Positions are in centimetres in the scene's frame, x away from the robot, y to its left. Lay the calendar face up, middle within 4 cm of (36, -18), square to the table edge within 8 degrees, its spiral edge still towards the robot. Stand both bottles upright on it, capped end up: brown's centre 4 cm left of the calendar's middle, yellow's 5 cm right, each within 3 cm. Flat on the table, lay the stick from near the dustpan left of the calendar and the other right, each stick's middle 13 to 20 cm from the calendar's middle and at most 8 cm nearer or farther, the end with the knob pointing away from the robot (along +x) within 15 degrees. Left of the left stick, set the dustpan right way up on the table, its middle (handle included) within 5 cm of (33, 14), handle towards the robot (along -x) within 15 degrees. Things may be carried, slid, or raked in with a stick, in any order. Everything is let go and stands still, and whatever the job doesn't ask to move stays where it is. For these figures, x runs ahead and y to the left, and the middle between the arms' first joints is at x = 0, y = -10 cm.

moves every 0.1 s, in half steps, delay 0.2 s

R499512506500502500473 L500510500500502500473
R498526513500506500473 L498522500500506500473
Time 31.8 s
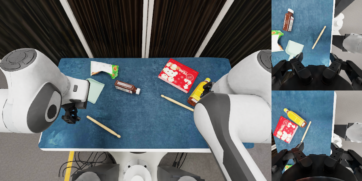C567 R564642294500600504498504400085e560560173 L441646295502600498498498400085e435560179

R497562531498514500476 L498554500500514500477
R494598546498522500485 L496584499502522500487
R493636562496530501495 L494622499502530502500
R490658571494534501500 L491646495502536502500
R491670577492538501500 L491660494502540502500
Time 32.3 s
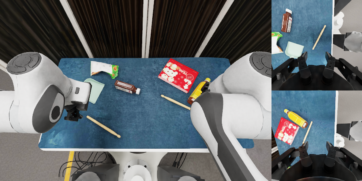C567 R564648298501600505493505400057e560558179 L441652295502600498492498400058e435559181

R492672581492538501500 L491664494502542502500
R490672583492540503500 L491664495502544500500
R489670585492540503500 L491662497502544500500
R491660585492538503500 L491648497500540500500
R490650583492534503500 L494634499500536502500
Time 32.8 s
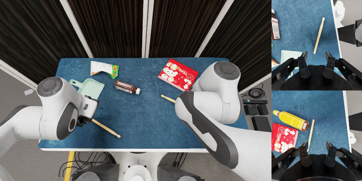C567 R563677311501600504472504404057e560553208 L439679295501600500469500405058e434554195

R494620570494526501500 L494602501500528502500
R496592556496520501500 L496576503500522502500
R498556537498512500500 L496546503500514502500
R500528524500508500500 L498524502502510500500
R502510514 L499510504502506500500
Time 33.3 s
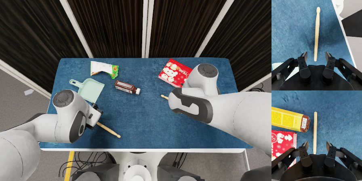C567 R561700322499600500455500411057e562557237 L438700294500600499453499412058e435552216

R501502508 L499502506
R501502504 L499502506
R500504502 L499502506
R500504502 L499502504
R500504502
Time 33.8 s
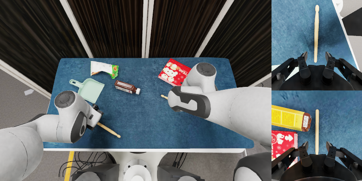C567 R561701324499600501454500411057e563558240 L438701294500600499451500413058e435552219

R500504500
R500504500
R500504500
hold
hold
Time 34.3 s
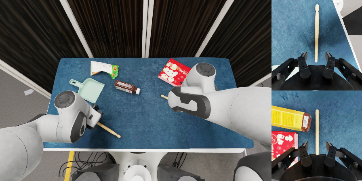C567 R561701324499600501453500412057e563558241 L438701295501600500450500413058e435552220

hold
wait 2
R500516500 L500518500
R500534500 L502534500
R500564500 L502564498
R500588498 L503588495498502500500
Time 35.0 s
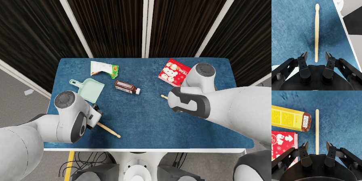C567 R561702324500600501453501412057e563559242 L438702295500600500450500413058e435553222

R501582496 L505582495
R504568497 L503570495
R506538501 L502544500
R507516507 L505522505
R507500507 L507508505
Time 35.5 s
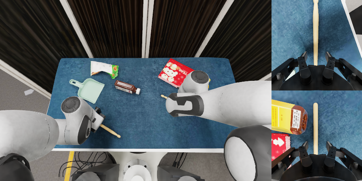C567 R560716323499600500454500411057e564564251 L438715294500600500449500414058e438556237

R507496505 L507500505
R509496503500500498460 L509498503502498498460
R508498501500500498460 L508500501502498498460
R506498499500500498460 L506500499500498498460
R504498497500500498460 L504500497500500500460
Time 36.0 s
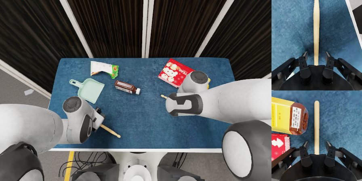C567 R560716324499600501453500412049e564565253 L438716295500600500449500414049e439557240

R500498498500498498464 L500500498500500500466
R498498498500498500473 L497500496500500500476
R500500500500500500483 L497500496500500500486
R502500500500500500485 L497500496500500500486
R502500500500500500485 L497500496500500500486
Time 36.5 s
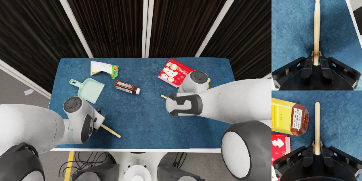C567 R561716324500600500454500411015e564565253 L439716295500600500450500414014e439557240

R500500500500500500485
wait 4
R500486498 L500486498
R500472498 L500474498
R500440498 L500440498
R500408498 L500408498
R499404494 L502400498
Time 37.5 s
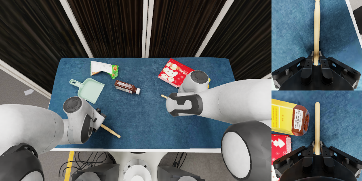C567 R561715324500600501454501411015e564564252 L438715295500600500449500414014e439556238

R497410492 L501404496
R494438487 L500432490
R491466483 L500458486
R491486481 L500476486
R492496479494498503490 L500486488496496503490
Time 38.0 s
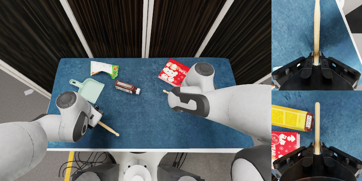C567 R562701326501600502453503412015e563559243 L439702296501600502448502415014e435553223

R493498481 L499488492496496503490
R493496483 L499488496
R494494487 L500490500
R497492492 L502492502
R501492496 L502496502
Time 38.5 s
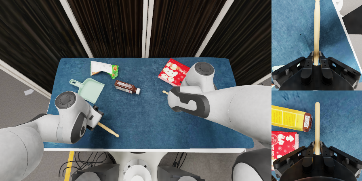C567 R561702324500600500453500412015e563559241 L438701294500600500449500414014e435552220

R504494497
R504498499 L504502499
L504504499
hold
hold
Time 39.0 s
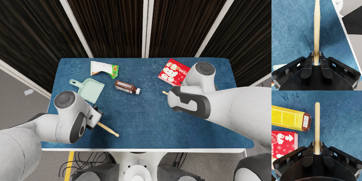C567 R561700324500600500454500411015e563558240 L438700295500600500450500414014e434552218

hold
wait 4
R501502496500506500490 L507502503500488500490
R503502491500512500490 L514502502500478500490
R502504475502528500490 L539504501500448500490
R504504463502544500490 L559504502500422500490
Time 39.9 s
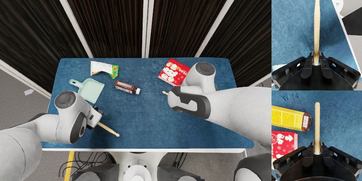C567 R561701323500600500453500412015e563558240 L439700294500600500453500411014e435552218

R504502444502564500490 L581506500500398498490
R508498432504578499490 L592508502500382498490
R511496421506588497490 L596508503500374498490
R509494415506594497490 L599508507502370498490
R507496411506596497490 L601506511502368498490
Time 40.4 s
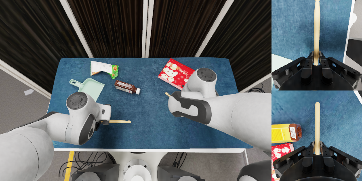C567 R562703314499600498424498434015e562557236 L452701293499600500514500401014e438552219

R505496412506598497490 L602508513502366498490
R506512416506596497490 L602508513502364498490
R507526422506592497490 L602510513502362498490
R506542442506570499490 L600532513501366496490
R506552462506550499490 L598552513501368496490
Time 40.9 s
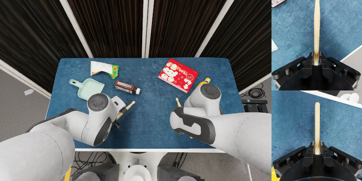C567 R563705298500600498401500488015e562554229 L469701292498600500581501441014e443553223

R503548483506530499490 L574570515501402496490e521528620
R502544498504518499490 L553582515501432496490e517536633
R503538506502510500490 L535576516499462494490
R504532510502506500490 L523564516499480492490
R504522511 L514540520499490494490
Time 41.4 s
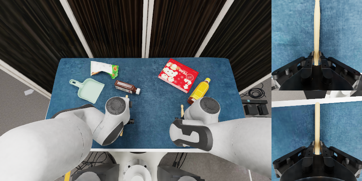C567 R563712292500600499400500507015e562555231 L479709291497600501600503491014e446555232

R505516515 L512522520501494494490
R503510516504504497527 L511510518503498495528
R503508516504504497527 L513504516503500495528
R503506516504504499527 L511502514503500495527
R502506514504504499518 L513502514503500495518
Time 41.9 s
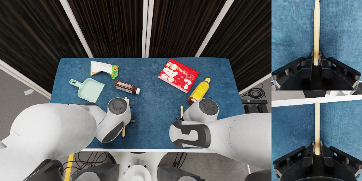C567 R564714291500600499400500507024e563556235 L480715292498600499600502497024e447558242

R500506512502504500509 L510502510501500496508
R499506508 L507504507
R499504504 L503504504
R496502503
hold
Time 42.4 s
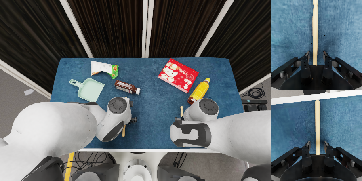C567 R564715293500600500400500510042e563557237 L482715294500600500600500497042e447558243

hold
hold
hold
hold
hold
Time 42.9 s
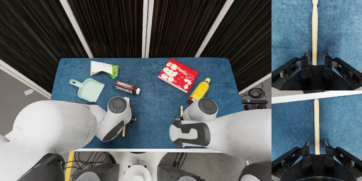C567 R564715293500600500400500510042e563557237 L482715294500600500600500498042e447559244

hold
hold
R502484498 L500486500
R502470498 L500474498
R503430506500492500540 L490442504500504502520
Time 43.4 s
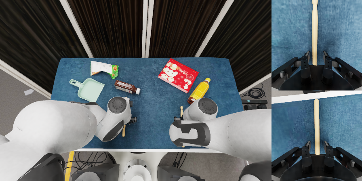C567 R564715293500600500400500510042e563557236 L482715294501600500600499497042e447559243

R502394512498486500540 L479410510501510504520
R507380552496452501540 L441400533497534507516
R510380590496422501531 L410398552495556507507
R513414622494398501522 L383424571491572508500
R516454639492384499514 L368450582489580508500
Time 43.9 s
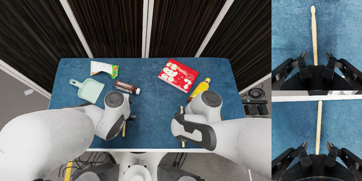C567 R565704299501600500400501497067e562554228 L480706297502600499599498488062e446556236

R520490647487376498505 L365474585487586508500
R521514653485374495500 L367490586486590511500
R519526657485372495500 L372498590484590513500
R518528663484372493500 L376504593484592515500
R519526665486372492500 L377506595486592515500
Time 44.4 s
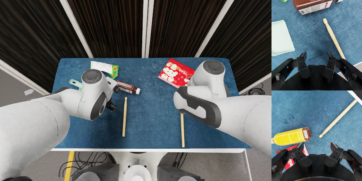C567 R568692324505600501427504431084e563556233 L456697313497600497580501439062e441555233

R519522667488372492500 L375506597487590517500
R517518668489370494500 L371504598487590519500
R517518668491372494500 L369502598489590518500
R519520667493372493500 L367500598491590520500
R519524667495372493500 L367500598493590519500
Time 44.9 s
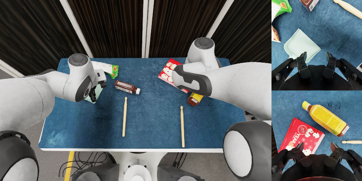C567 R572694353512599504500504400084e565566254 L432696331487599498532502405062e435558244

R517530657495378495500 L376502593495584517500
R514536650495386497500 L388504589499576516500
R511534618496412499500 L417506569500558512500
R508530592496436501500 L440508553500542510500
R502520557496460503500 L467506532499526508500
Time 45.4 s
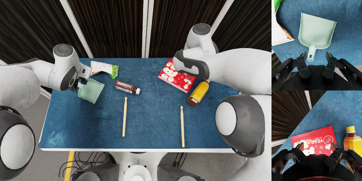C567 R576697380512598513569501428084e570578269 L410695348479598506479501402062e428563252

R498510533496476503500 L483504519499514506500
R495504517495486505500 L490502512501508506500
R495500507495492505500 L491502508501504506500
R497498505495494505500 L491502506501504506500
R496500503497494505500 L491502506
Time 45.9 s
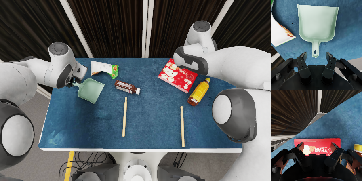C567 R577700389511598515582500443084e573586275 L405696353478597508466500406062e425565255

R498502502497496505500 L493502505
L494502503
R498504500 L496502503
R496502501
R494500499
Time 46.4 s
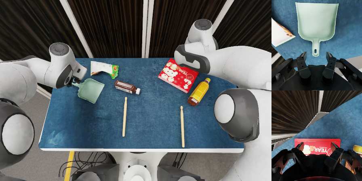C567 R577700390509599514584500445084e575587275 L404696353476597509463500407062e425565256

R494498499
R498498498
hold
hold
hold
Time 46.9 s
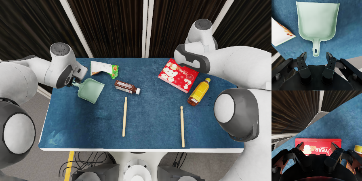C567 R576700390508599514584501445084e575588275 L404696353476597509464500407062e425565256

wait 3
R508508509 L498510500
R516518520 L496522503
R527552540 L491554506
R538586554 L486582511
R531598549 L484588513
R521596541 L486584515
R507574531 L489562516
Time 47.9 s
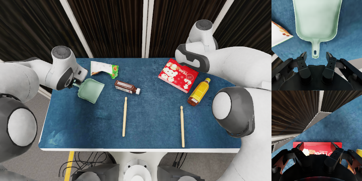C567 R580705393508599513584500445084e576592278 L402702353475596509464500407062e424568259

R501550528 L493542516
R501526526506500497500 L497520515
R502510522506500497500 L498508511
R503504520506500497500 L499500508
R503502516506500497500 L499498506
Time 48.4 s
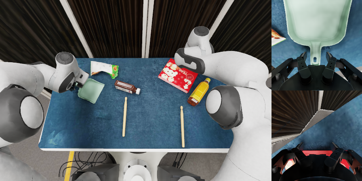C567 R581717395507599511583500445084e577602283 L400713355476597508464499407062e422574266

R502504514506500497500 L499498504502500500460
R502506512 L498500502500500500460
R502506510 L500500502500500500460
R501506508 L500500500500500500460
R501504506 L500502500500500500462
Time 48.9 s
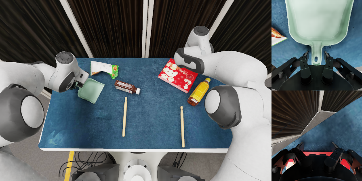C567 R581717397507599512583501445084e577603283 L400713355476597509464500407043e422574267

R503500504 L500502500500500500471
L500502500500500500471
L500502500500500500471
hold
hold
